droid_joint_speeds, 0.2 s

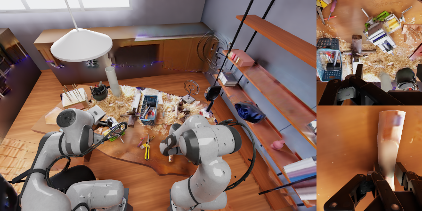R joints -2 8 13 -161 -3 166 15, 345 -165 20, -5 1 -100, 5 100 1, 33. L joints 4 -63 6 -162 3 126 5, 343 290 397, 47 0 -88, -1 100 0, 89. Camera -96 -28 1114, 64 -2 -76, 1 -100 3

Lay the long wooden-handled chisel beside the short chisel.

[0.01, -0.01, -0.01, -0.02, -0.07, 0.03, 0.06, 0.48, 0.00, 0.00, 0.00, 0.00, 0.00, 0.00, 0.00, 0.00]
